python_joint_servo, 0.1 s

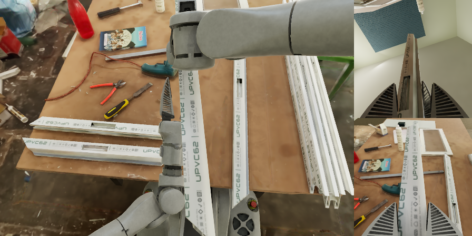R joints 41 -13 -124 -99 163 -2 -51, 657 61 318, 68 9 -73, 13 -99 -1, 59. L joints 79 25 50 -88 -167 19 -59, 592 78 251, 90 -3 44, -12 95 30, 68. Camera 122 9 833, 51 10 -85, 10 -99 -6
right.servo_j([0.712, -0.225, -2.163, -1.729, 2.840, -0.031, -0.891])
right.gripper.move(0.059)
left.servo_j([1.376, 0.436, 0.873, -1.528, -2.923, 0.332, -1.031])
left.gripper.move(0.068)

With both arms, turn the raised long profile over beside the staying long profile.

right.gripper.move(0.018)
left.servo_j([1.374, 0.345, 0.836, -1.438, -2.890, 0.410, -1.028])
left.gripper.move(0.070)
